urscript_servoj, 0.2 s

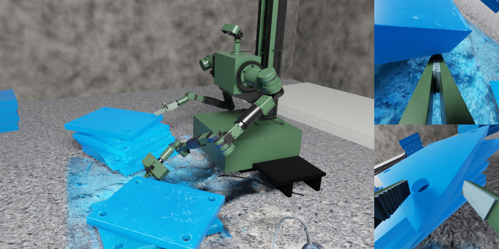R joints 70 -81 -74 -126 26 40 7, 397 -394 245, 93 1 -37, -11 -94 -31, 86. L joints 31 80 18 -71 -9 64 -135, 641 178 57, 75 10 -66, 41 -85 34, 0. Camera 938 1742 965, -32 -88 -34, -94 34 0
servoj([1.2163, -1.4190, -1.2955, -2.2013, 0.4542, 0.7018, 0.1237]) # right
rq_move(0) # right
servoj([0.5443, 1.3918, 0.3151, -1.2434, -0.1576, 1.1220, -2.3495]) # left
rq_move(255) # left

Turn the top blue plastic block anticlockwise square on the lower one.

servoj([0.5327, 1.4061, 0.3141, -1.1966, -0.1753, 1.1198, -2.3415]) # left
